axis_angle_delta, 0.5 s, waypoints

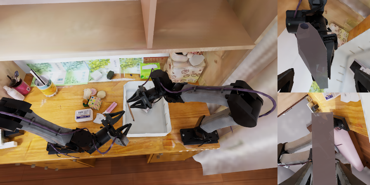R 127 5 197, -19 92 -35, -49 -40 -78, 28. L 38 30 223, 58 -82 1, -41 -30 -86, 75. Camera -202 -12 858, 50 -3 -86, -6 -100 0

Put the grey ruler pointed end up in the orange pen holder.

right position: 0.0 0.1 0.4; rotation: 0.83 -0.56 0.02 0.6; gripper: 2.6
left position: 0.2 -0.8 1.8; rotation: -0.88 0.42 -0.23 6.5; gripper: 7.6
